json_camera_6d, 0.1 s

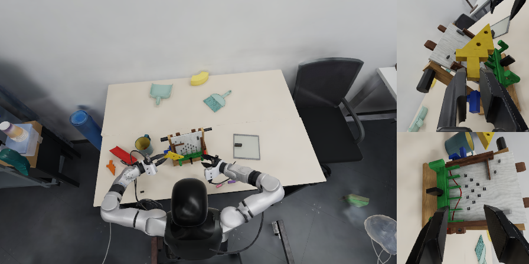R 22 134 1016, -79 -24 57, -8 -87 -48, 40. L -155 118 996, 86 -40 33, 31 90 30, 14. Camera 1110, -2 -48 -88
{"right": {"position": [0.022, 0.134, 1.016], "rotation": [-0.611, 0.423, -0.669, -0.079, -0.873, -0.481], "gripper": 0.040}, "left": {"position": [-0.155, 0.118, 0.996], "rotation": [0.413, 0.152, -0.898, 0.310, 0.904, 0.295], "gripper": 0.014}}

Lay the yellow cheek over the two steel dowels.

{"right": {"position": [0.020, 0.135, 1.016], "rotation": [-0.610, 0.434, -0.663, -0.094, -0.870, -0.484], "gripper": 0.039}, "left": {"position": [-0.153, 0.101, 0.996], "rotation": [0.522, 0.278, -0.807, 0.264, 0.846, 0.462], "gripper": 0.000}}
